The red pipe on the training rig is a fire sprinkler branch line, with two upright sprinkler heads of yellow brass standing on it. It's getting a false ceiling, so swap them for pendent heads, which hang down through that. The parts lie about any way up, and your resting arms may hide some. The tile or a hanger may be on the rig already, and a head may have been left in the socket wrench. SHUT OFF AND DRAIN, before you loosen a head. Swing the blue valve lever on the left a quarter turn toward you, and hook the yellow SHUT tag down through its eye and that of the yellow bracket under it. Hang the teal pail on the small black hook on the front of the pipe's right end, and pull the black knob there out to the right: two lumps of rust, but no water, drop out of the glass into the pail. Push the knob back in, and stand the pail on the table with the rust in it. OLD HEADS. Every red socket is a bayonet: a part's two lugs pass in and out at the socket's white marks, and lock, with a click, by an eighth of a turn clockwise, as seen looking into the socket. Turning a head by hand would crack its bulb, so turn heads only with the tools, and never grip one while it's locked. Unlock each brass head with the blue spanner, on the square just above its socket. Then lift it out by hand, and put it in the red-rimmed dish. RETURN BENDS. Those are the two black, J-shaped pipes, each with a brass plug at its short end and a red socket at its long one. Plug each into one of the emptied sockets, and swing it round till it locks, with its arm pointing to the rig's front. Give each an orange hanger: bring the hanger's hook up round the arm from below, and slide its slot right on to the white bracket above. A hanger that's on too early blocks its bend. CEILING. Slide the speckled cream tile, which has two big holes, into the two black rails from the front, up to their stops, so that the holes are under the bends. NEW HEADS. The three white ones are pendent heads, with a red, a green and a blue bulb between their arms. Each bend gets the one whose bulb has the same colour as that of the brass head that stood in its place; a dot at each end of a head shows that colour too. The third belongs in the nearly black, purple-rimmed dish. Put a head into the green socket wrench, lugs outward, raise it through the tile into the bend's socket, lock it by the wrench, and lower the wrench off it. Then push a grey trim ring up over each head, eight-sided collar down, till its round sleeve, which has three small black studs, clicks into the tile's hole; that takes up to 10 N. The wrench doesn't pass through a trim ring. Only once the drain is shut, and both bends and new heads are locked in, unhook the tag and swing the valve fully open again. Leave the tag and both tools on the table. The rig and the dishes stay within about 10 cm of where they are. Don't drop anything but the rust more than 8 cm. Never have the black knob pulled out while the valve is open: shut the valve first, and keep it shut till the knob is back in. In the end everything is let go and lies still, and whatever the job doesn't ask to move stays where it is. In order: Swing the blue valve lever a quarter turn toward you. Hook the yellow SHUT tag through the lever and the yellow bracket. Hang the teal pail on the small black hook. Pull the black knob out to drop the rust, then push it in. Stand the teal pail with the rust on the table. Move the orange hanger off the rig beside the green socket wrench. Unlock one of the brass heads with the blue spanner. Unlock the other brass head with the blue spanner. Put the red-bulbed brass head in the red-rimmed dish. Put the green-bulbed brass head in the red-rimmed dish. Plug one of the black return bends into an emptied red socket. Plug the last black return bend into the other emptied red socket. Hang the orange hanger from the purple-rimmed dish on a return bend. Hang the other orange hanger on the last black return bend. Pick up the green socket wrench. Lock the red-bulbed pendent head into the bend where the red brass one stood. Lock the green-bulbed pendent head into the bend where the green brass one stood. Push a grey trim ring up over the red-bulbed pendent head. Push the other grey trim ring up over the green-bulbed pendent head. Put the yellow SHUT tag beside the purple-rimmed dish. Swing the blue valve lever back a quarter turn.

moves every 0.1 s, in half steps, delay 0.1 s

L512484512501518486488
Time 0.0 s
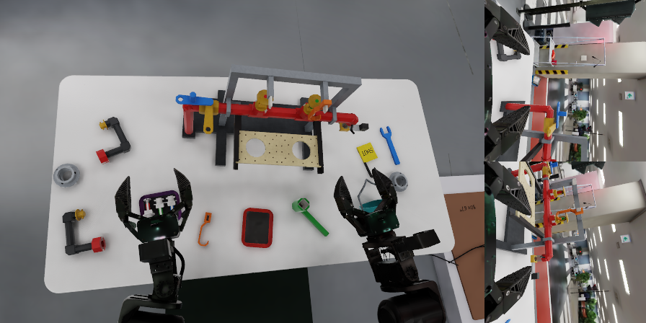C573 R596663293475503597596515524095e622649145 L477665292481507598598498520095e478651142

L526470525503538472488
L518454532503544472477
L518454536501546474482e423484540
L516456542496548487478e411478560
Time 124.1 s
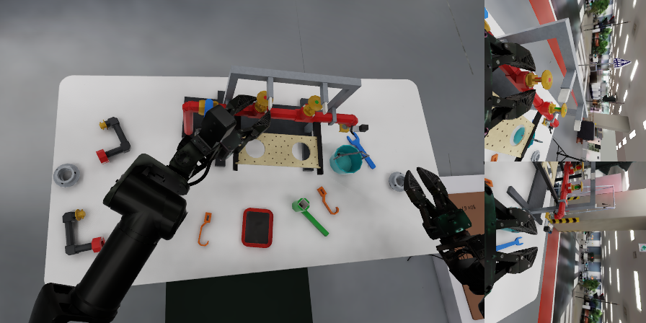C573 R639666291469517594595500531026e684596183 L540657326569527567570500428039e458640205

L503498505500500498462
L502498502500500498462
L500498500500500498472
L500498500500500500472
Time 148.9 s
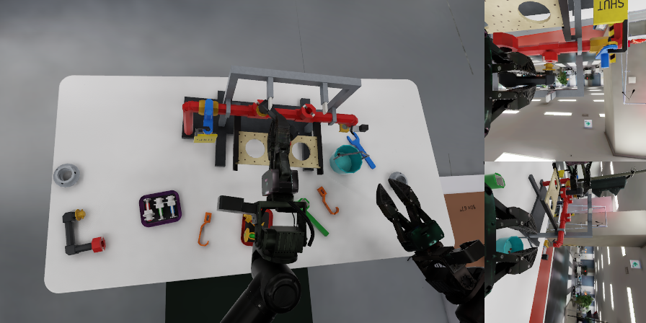C573 R618668283456510589590500544028e682605180 L545646316503499600503400499018e503659179

L498504522e482496539
L500502510e481498527
L507498503
L506500499
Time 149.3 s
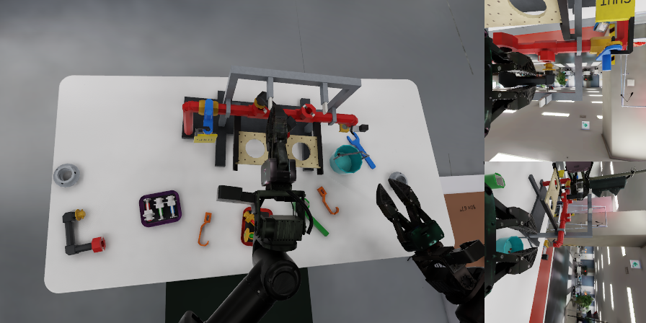C573 R618668283456510589590500544028e682605180 L545647320501500600501400500018e501658185

L504500499
L504500499
L504500499
hold
hold
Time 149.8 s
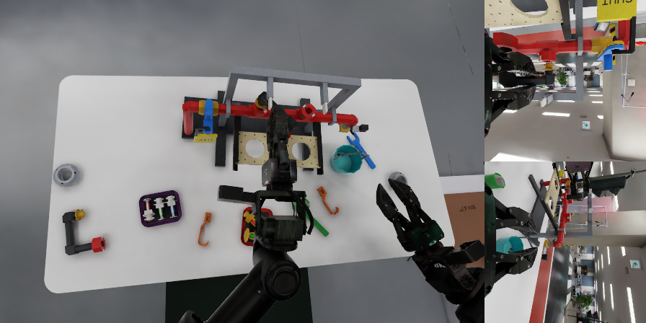C573 R618668283456510589590500544028e682605180 L545647320502500600501400500018e501658185

hold
L502504498498502498490
L504506499498504498490
L504508499e472498517
L498510500e467496524
L504506501
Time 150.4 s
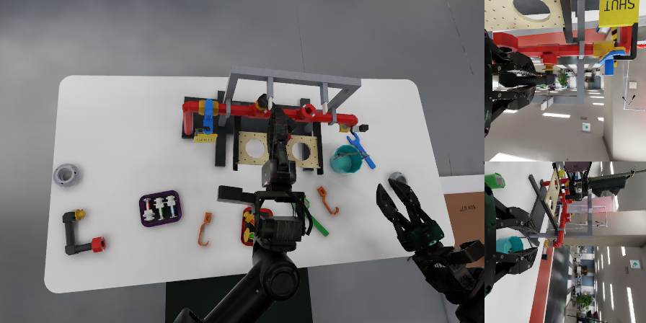C573 R618668283456510589590500544028e682605180 L545648320503501600499400501018e499658187

L502510500
L500516500e481496517
L500520500e476494520
L500500500500500500490
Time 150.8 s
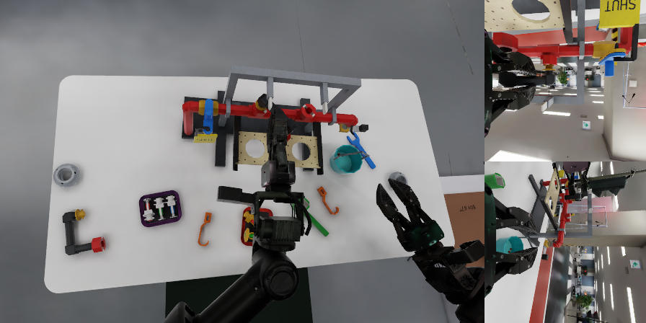C573 R618668283456510589590500544028e682605180 L545650320503500600499400500018e496657189

L500500500500500500490
hold
hold
hold
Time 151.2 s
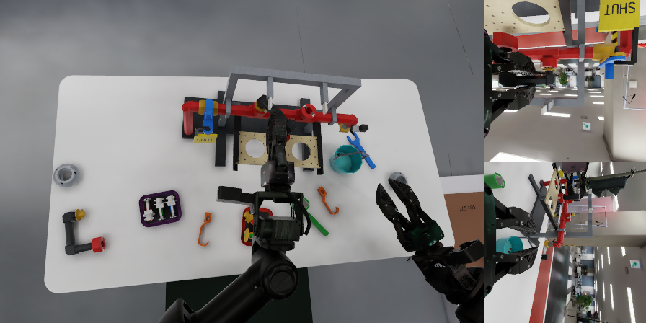C573 R618668283456510589590500544028e682605180 L545650320503500600500400500018e495657191

L500508500
L500512500
L500512500
L500508500e490498508
Le490498508
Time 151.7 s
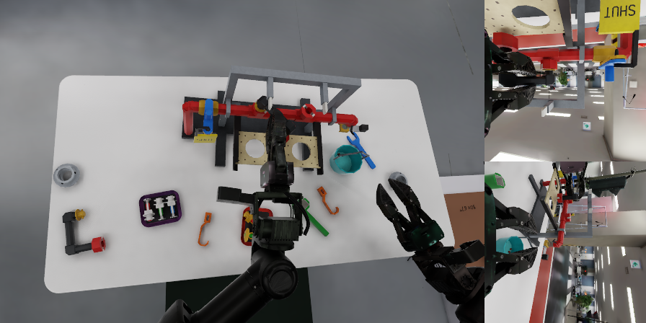C573 R618668283456510589590500544028e682605180 L546651320503500600499400500018e495657191

hold
hold
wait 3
L496502497502514498490
L495500493502526498490
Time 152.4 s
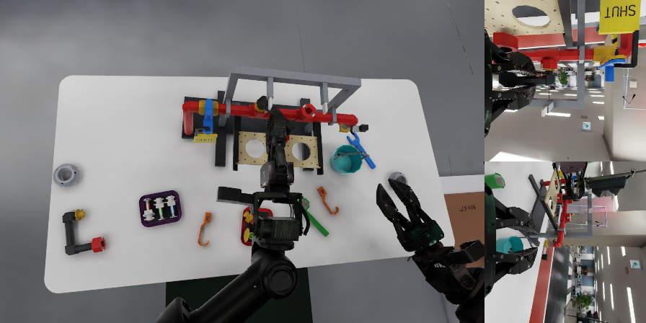C573 R618668283456510589590500544028e682605180 L546651320505499600499400499018e492657191

L489500492500530500490
L489500492500530500490
L489498494500532500490
L487500493500532500490
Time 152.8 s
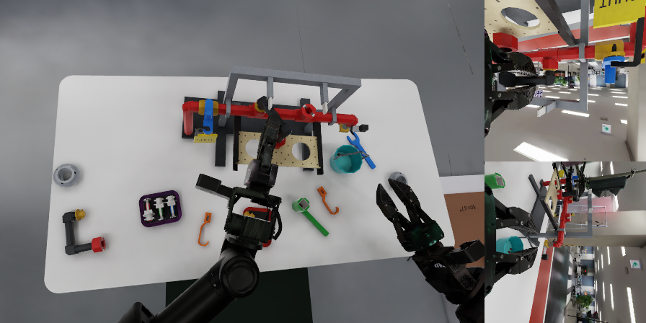C573 R618668283456510589590500544028e682605180 L545651319527499596498400499018e475654190

L487500495500530502490
L487500495500530502490
L486500497500530500490
L486500497502530502490
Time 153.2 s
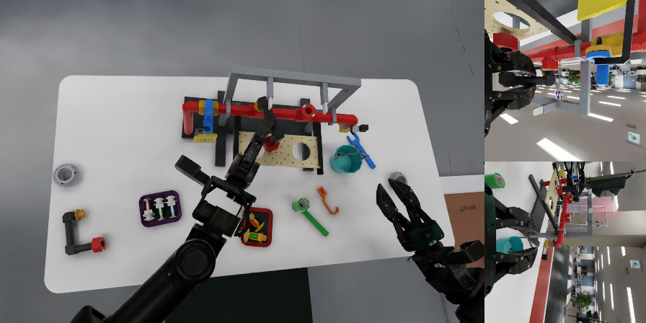C573 R618668283456510589590500544028e682605180 L543651317549499587497400500018e460647191

L486500499502530502490
L486500499502530502490
L485500501502530502490
L485500501500530502490
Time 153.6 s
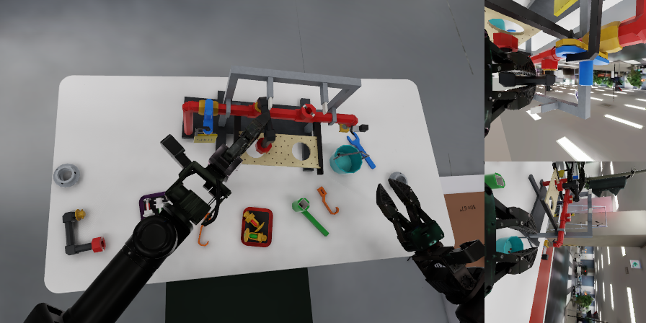C573 R618668283456510589590500544028e682605180 L541651316568499574498400500018e452639196

L489500502500516502490
L495502505
L498500502
L498502502
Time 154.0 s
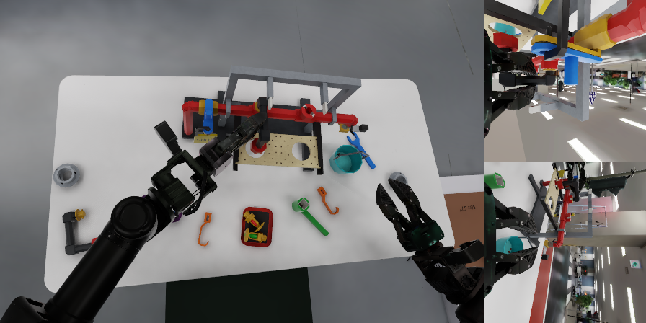C573 R618668283456510589590500544028e682605180 L540651316575499566498400500018e450635201

hold
L498500502500500500514
L498500502500500500514
L500500502500500500511
L502498500500500498505
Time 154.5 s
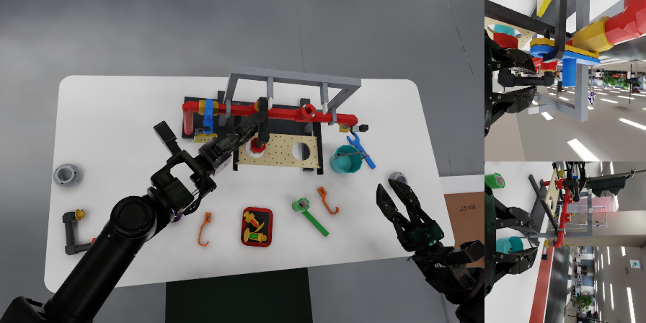C573 R618668283456510589590500544028e682605180 L540652317575499566499400501027e450635201

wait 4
L500500498
L498500498
L488500488
L477500479
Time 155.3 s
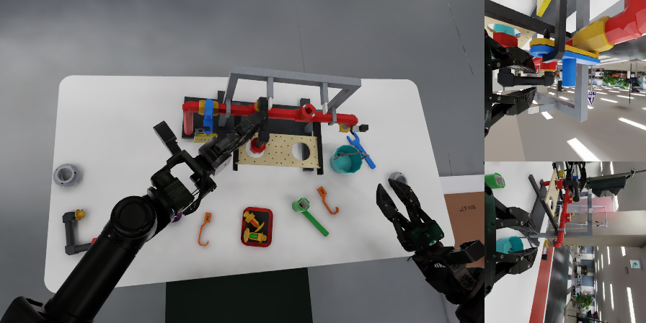C573 R618668283456510589590500544028e682605180 L540652316575499566498400501030e449635200

L455506467499500506500
L443510456498502510500
L424520451495504517500
L415528447493504525500
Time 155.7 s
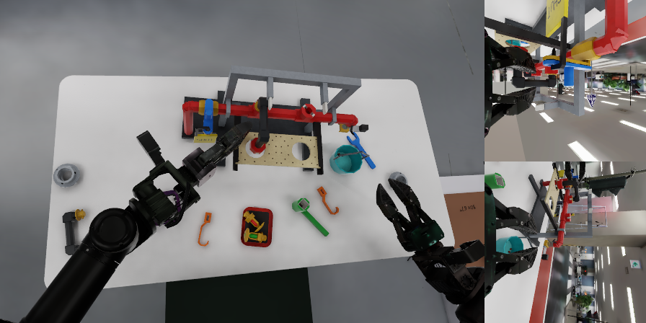C573 R618668283456510589590500544028e682605180 L530654309575504566503400502030e442630194

L402536447492504533500
L401542442489506537500
L397544443487506538500
L397544443487506538500
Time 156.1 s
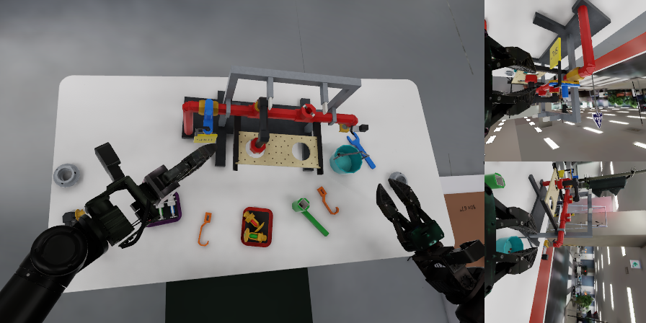C573 R618668283456510589590500544028e682605180 L510662298574527562527404509030e430615185

L397544443489506539500e470430466
L397544443489506539500
L397544443489506539500
L395546443489506539500
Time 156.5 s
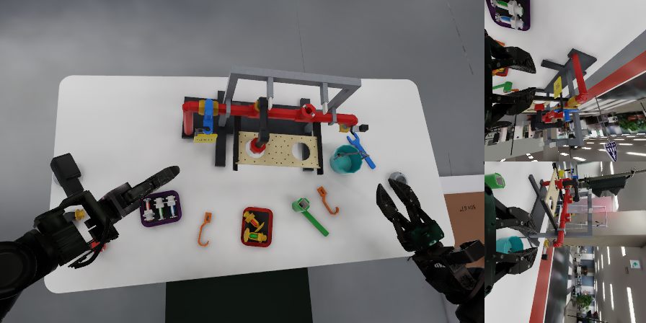C573 R618668283456510589590500544028e682605180 L488672286565551556552416516030e424600179

L397546443487506538500
L395548441486506540500
L393548443487504538500
L395548441487504538500
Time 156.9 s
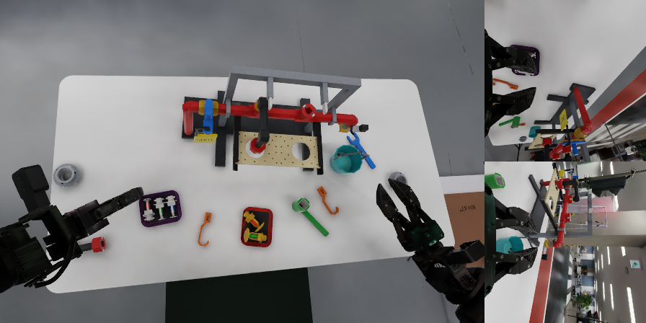C573 R618668283456510589590500544028e682605180 L467681275550572548574436520030e422588176

L396548439487506538500
L393546441487506538500
L395546441485506538500
L395546441485506538500
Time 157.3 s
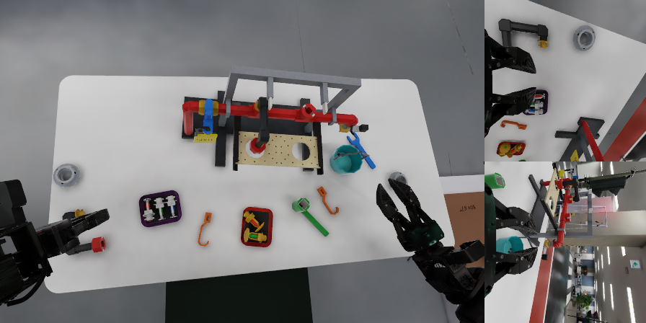C573 R618668283456510589590500544028e682605180 L445691263529588539589461522030e422581174

L408540450488504532500
L421534454490502529500
L443524467494502521500
L464516477495502513500
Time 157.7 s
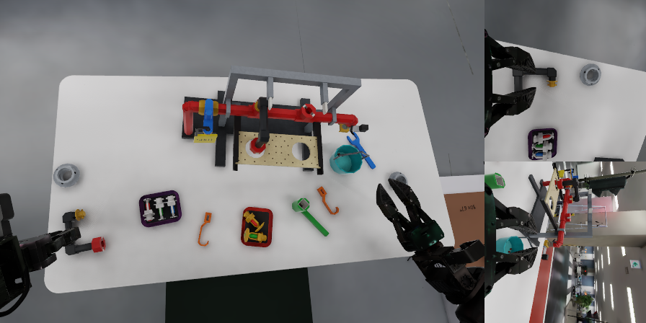C573 R618668283456510589590500544028e682605180 L427699254509595531596484522030e422579174

L484508489497502506500
L493502495
hold
hold
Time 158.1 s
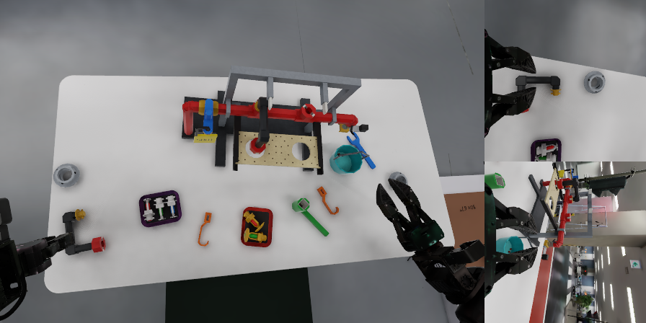C573 R618668283456510589590500544028e682605180 L424701252506596529597488521030e422580174

hold
L501528506502502502500
L502552513
L509542508500500500500
L502526509
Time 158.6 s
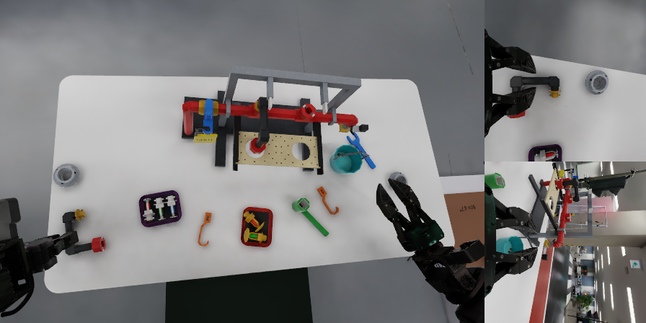C573 R618668283456510589590500544028e682605180 L424707252505595529597489520030e422585175

L500524512
L503520507
L501510506
L499502506500500502470
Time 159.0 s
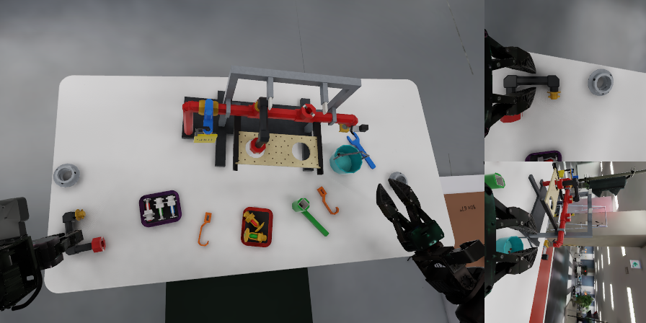C573 R618668283456510589590500544028e682605180 L424712254505596529597489520030e422591175

L499500504500500500470
L504500501500500498479
L502500500500500500483
L500500498500500500483
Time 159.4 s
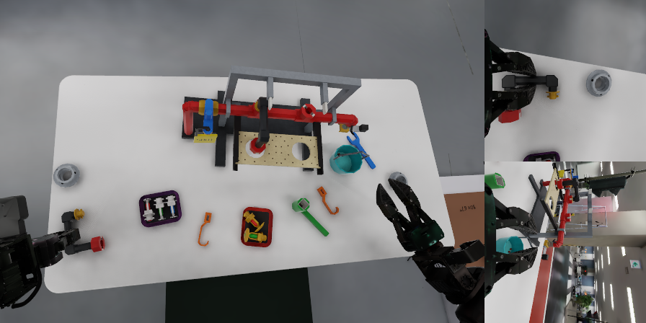C573 R618668283456510589590500544028e682605180 L424711254504595529597489520018e422591176

L500500498500500500483
L502484498
L502468498
L498460502
L499458506
L501472506
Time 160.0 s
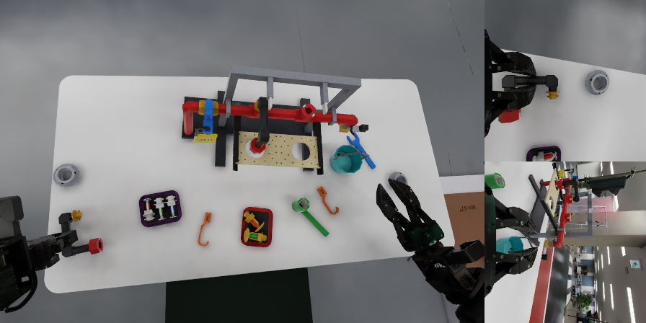C573 R618668283456510589590500544028e682605180 L424706253505596529597489521018e422586175

L501488506
L502496502
L502496502
L502496502
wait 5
R462496485501504516500 L533480510503502496490
R422494471501508535500 L567460521505502493490
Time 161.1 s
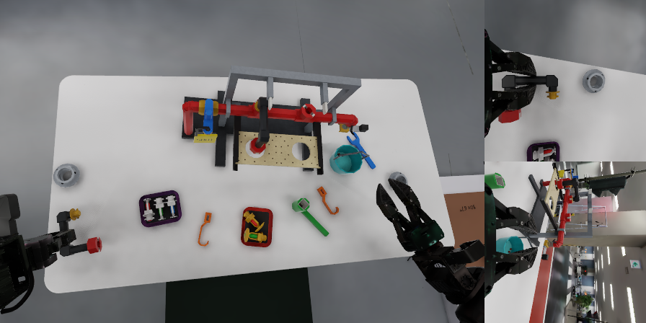C573 R617668283457509590590501543028e681607179 L425703254505596529597489520018e422584175

R396494460503508545500 L590446528508502491490
R391492461505510548500 L596444529506502491490
R389492460503510549500 L600442529506502489490
R390494458503510549500 L602440530508504489490
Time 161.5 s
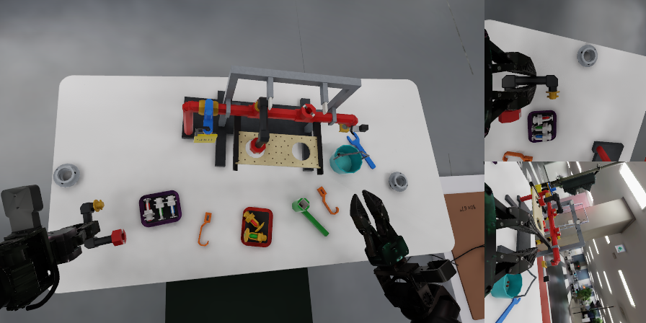C573 R597666275462494592588528538028e669627168 L443693259511594533596482520018e422580174

R388494458505510550500e375600441 L600440529508504489490
R386496458503510549500e360590446 L602438530508502489490
R403498463502508543505 L604440532509502487490
R415500467503506537505 L608444529509502485490
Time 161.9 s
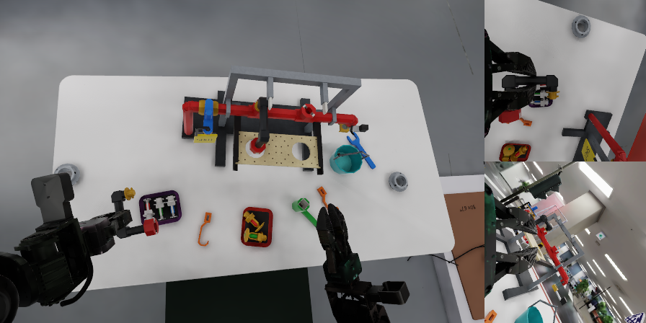C573 R574664266473480594575556534028e645646158 L463681265518591537595474518018e422580175

R441502480501506527500 L608450529509500485490
R456502485499504518500 L613454528507500485490
R481500494500502508500 L617458527507500485490
R490500498 L619460527509498483490
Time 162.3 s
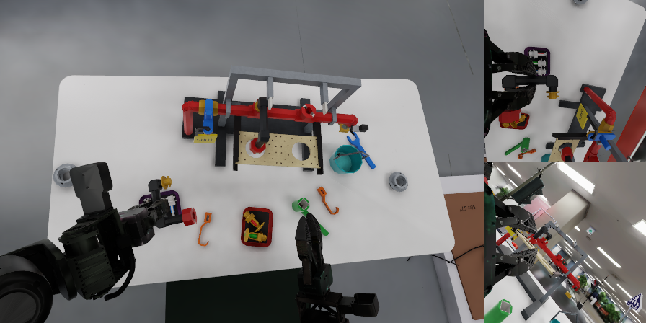C573 R563664262480475595566568532032e629652155 L485671270526587541592465517018e422590178

L620462523510498481490
L620462521508500481490
L620468521506498481490e541610539
Re510502512 L621476519506496481490e552610538
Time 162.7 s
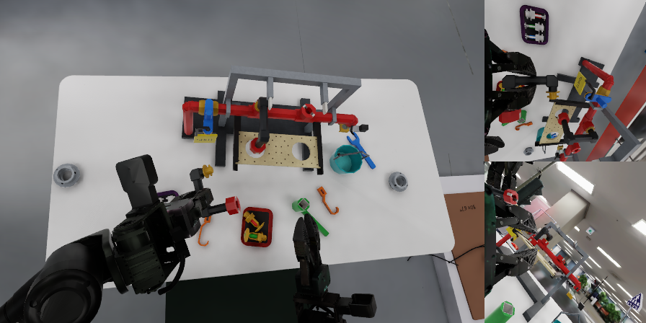C573 R563665262480475595565568532032e628652155 L508664275534581547587454517018e427607184

Re510502512 L619488515506496479490
L620502511505496476490
L619518507503496476490
L618528502503494476490
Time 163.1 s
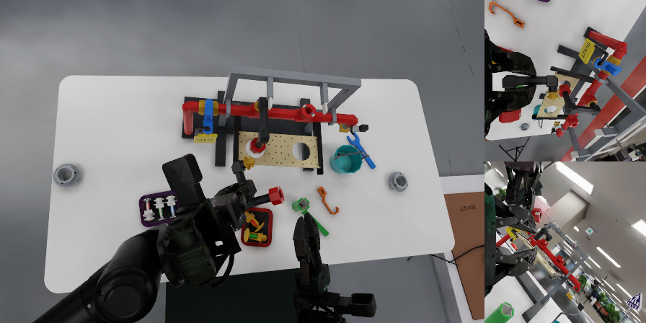C573 R563664262481474595565569532032e629652157 L532662279544573552578440518018e438627190

L602532499500494478490
L591530495498496481490
L559524499498496487490e550546493
L544516496500498490490e536532491
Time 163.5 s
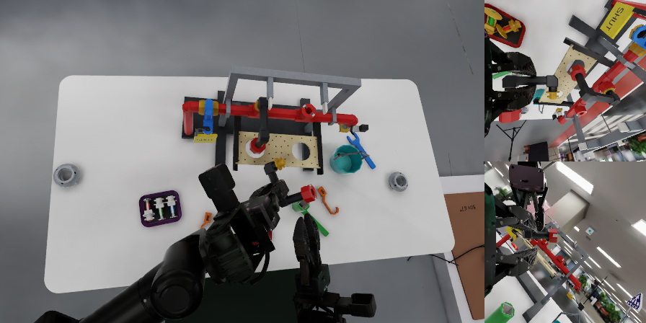C573 R562664262480474595565569532032e629652157 L551666280551565555568430520018e450640192

Re508500510 L519510498
Re508500510 L506506499
L502504500
hold
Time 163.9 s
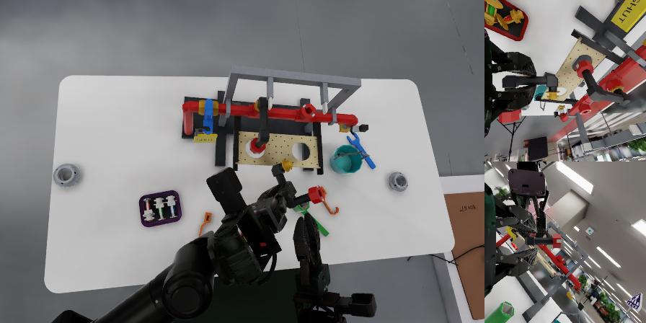C573 R563664262481474595565569532032e629653158 L554668280553564556566428520018e454643191

hold
hold
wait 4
R497498518
R494496531500498498500
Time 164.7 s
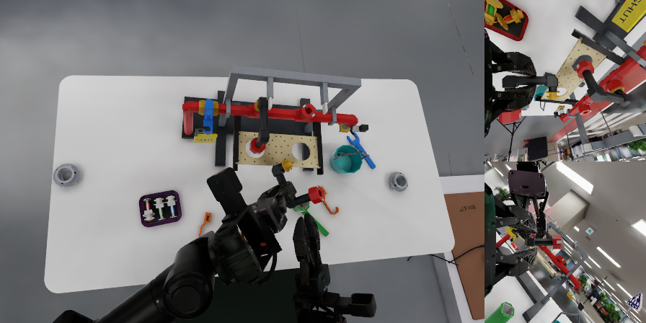C573 R562664262480474595565569532032e630653159 L555668280553564556566427520018e454643190

R496494534
R499492528
R500494520
R501494518
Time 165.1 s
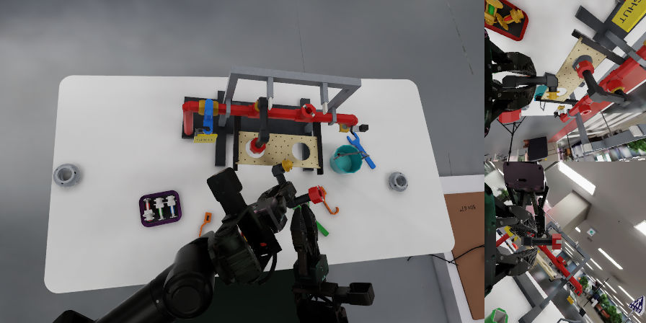C573 R561664267479474594566568533032e630654162 L555668280553564556566427520018e454643190

R499494518
R499494518
R499494516
R500496512
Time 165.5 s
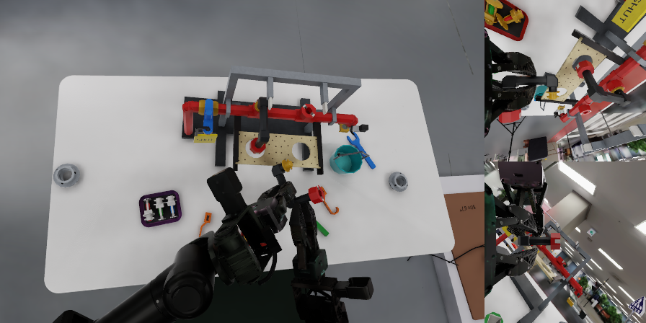C573 R560663270479474594566568533032e629654164 L555668280553564556566427520018e454643190

R500496510e503502515
R500496510e505502517
R499496504500500500468
R500500502500500500468
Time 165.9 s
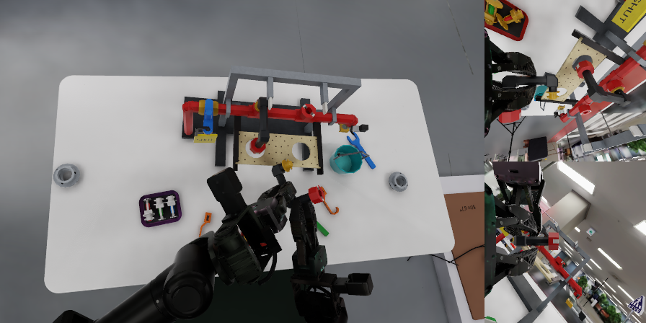C573 R560663272480474594566568533028e630655166 L555668280553564556566427520018e454643190

R500500500500500500477
R500500500500500500483
R500500500500500500483
R500500500500500500483
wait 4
L500500500500500500514
L500500500500500500514
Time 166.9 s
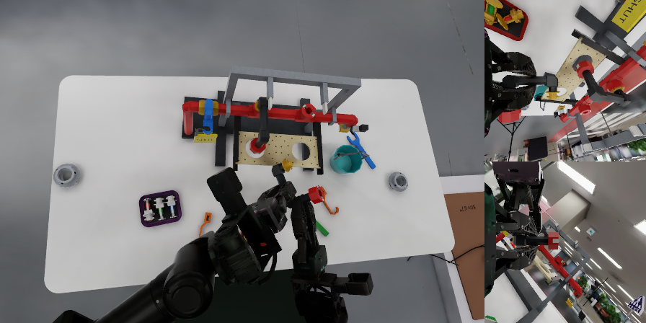C573 R560663272480474594566568533018e630655166 L555668280553564556566427520018e454643190

L500500500500500500511
L500500500500500500505
hold
hold
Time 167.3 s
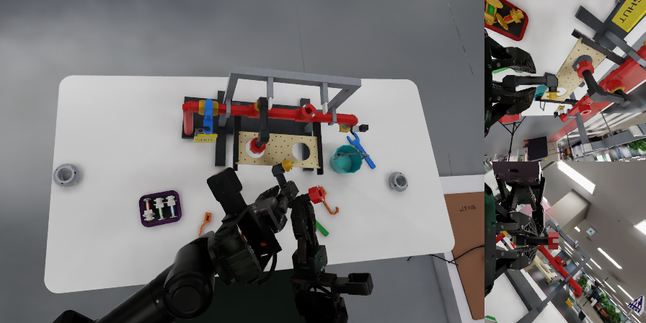C573 R560663272480474594566568533018e630654167 L555668280553564556566427520030e454643190

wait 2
L498498500
L498496498
R500498498503498496490 L490488490
R500496498505496493490 L483478482
R503494494514490480490 L470468484504502501500
R505490493520486471490 L463462489506502501500
R514492492526484462490 L455464514515504505500
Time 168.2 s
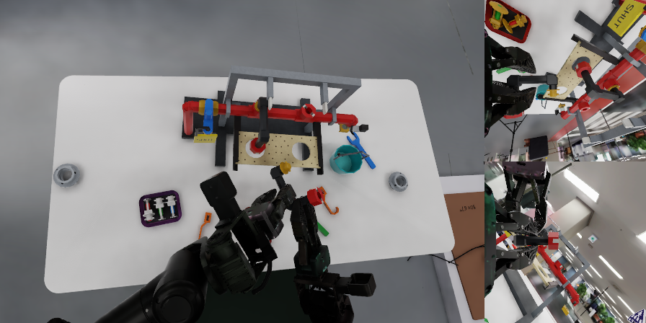C573 R560662271472470591570559541018e634653168 L551664277553563556566427519030e449640188

R512488488531480455490 L453468534526508505500
R516488491531478453490 L436482549534506513500
R516486491531478453490 L420496554539504520500
R514482490531478453490 L408510531538502526500
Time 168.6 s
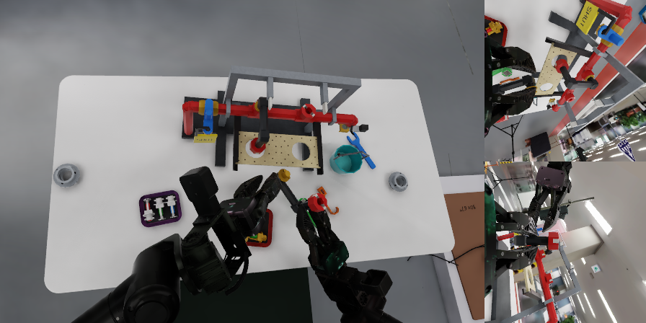C573 R562660268448465578575524561018e647648173 L540657284553553566570429500030e441632185

R514482490533478453490 L395516514539498532500
R516482491533478453490 L394518498540496534500
R516482493533480453490 L394520490540496534500
R512480500535480454490 L394526482539498532500
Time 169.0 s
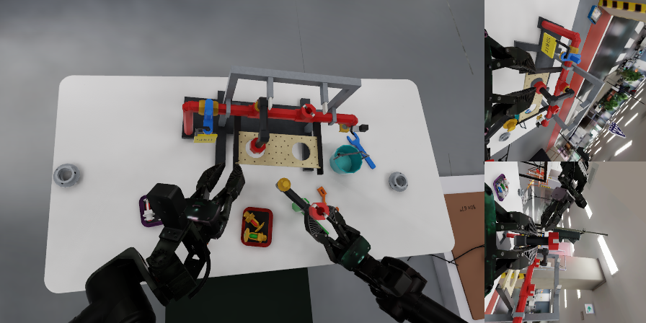C573 R564658265425472560565483574018e661638180 L519658289541539582585450481030e431620176

R509480506537482454490 L392530481538498534500e478454453
R508482520539484455490 L389540475534500533500e485462460
R505482527539484457490 L390540469533502531500
R503480535541486457490e517472528 L401542467527506530500
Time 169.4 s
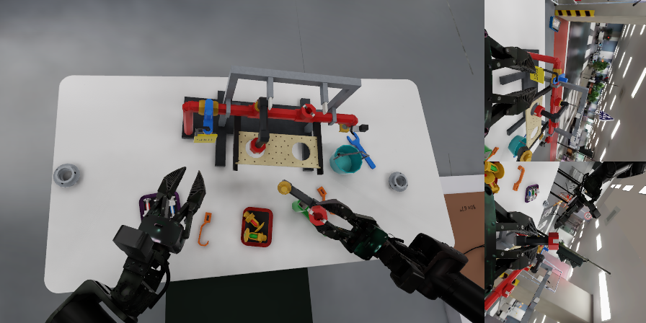C573 R565657266410487543542445572018e670628186 L498660286535520592593479469030e427611167

R501480537543486457490e513476527 L415542465522508525500
R502478541542488459490 L438530474515506517500
R502478541542488459490 L457526481508504512500
R501478539542486459490 L481512490505502507500
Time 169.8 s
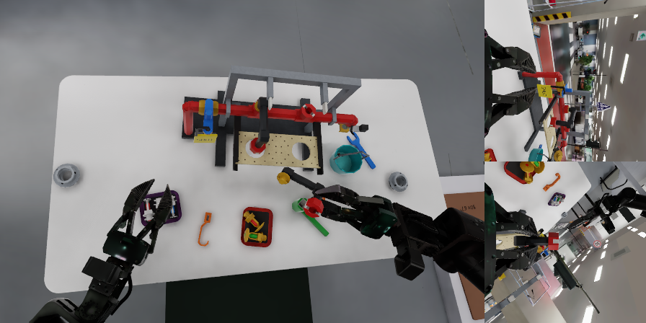C573 R566655272405506531512417554018e673622192 L483666280537511592593498463030e426608164

R501478539542486459490 L491506496
R503478539543486457490
R501476539542488459490
R505476540546490462490
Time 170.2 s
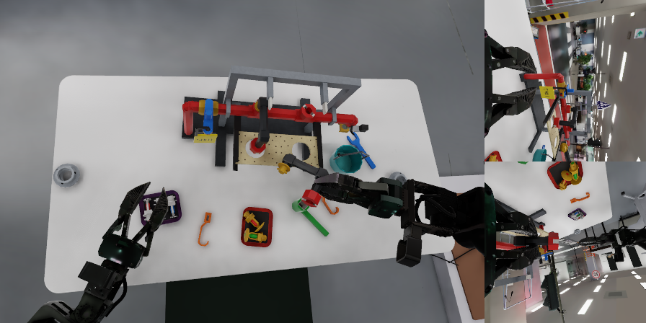C573 R566654280408528526479406527018e674617199 L481667279537511592593501462030e426608164

R507482536548490464490
R514486535549492467490
R518488536551494469490
R520488534552494471490
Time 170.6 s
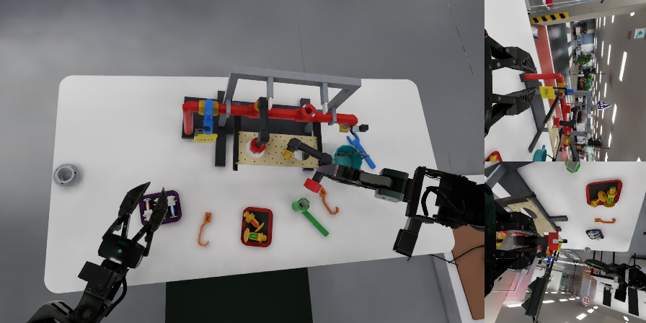C573 R569653287416542533453412492018e674614202 L481667279537511592593501462030e426608164

R521490530552496473490
R523494529552496473490
R522498525552494473490
R521496527552494473490
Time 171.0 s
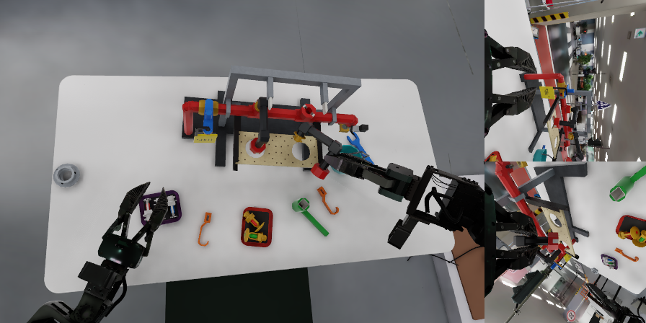C573 R574652295424543549436435459018e676611200 L481667279537511592593501462030e426608164

R522498525550496473490e504502480
R520500524550496475490e502506480
R520500524550494475490
R515504525543496476490
